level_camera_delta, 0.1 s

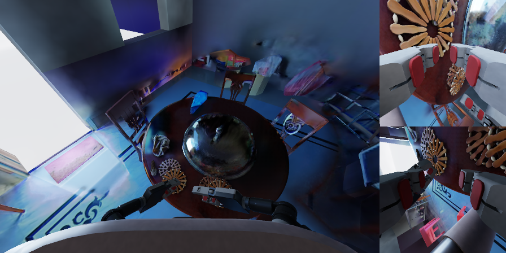R 62 815 203, -68 67 29, 61 74 -29, 82. L -81 893 279, 54 68 50, 52 -74 44, 33. Base. Camera 950, 0 75 66, 100 -1 0

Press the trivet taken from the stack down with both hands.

R494506502500500500499 L493500510500500500499 B500500500
